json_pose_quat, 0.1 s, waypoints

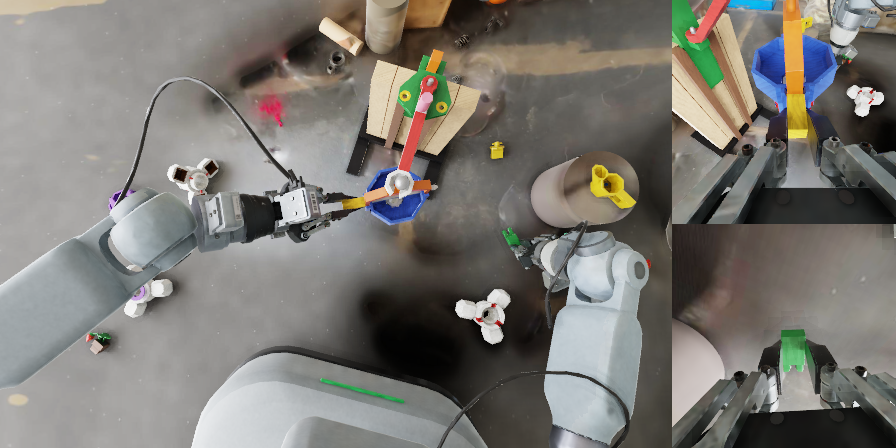R 389 -292 35, 13 11 -98, -66 75 0, 21. L 361 90 339, 35 -77 -53, -91 -42 0, 16. Camera 289 69 967, 5 7 -100, 23 -97 -5
{"right": {"position": [0.389, -0.292, 0.035], "rotation": [0.084, -0.350, 0.932, 0.030], "gripper": 0.021}, "left": {"position": [0.361, 0.090, 0.339], "rotation": [0.261, 0.739, -0.470, 0.406], "gripper": 0.016}}

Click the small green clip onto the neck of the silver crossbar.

{"right": {"position": [0.396, -0.290, 0.070], "rotation": [0.087, -0.413, 0.907, 0.001], "gripper": 0.001}, "left": {"position": [0.375, 0.097, 0.337], "rotation": [0.283, 0.711, -0.512, 0.390], "gripper": 0.000}}
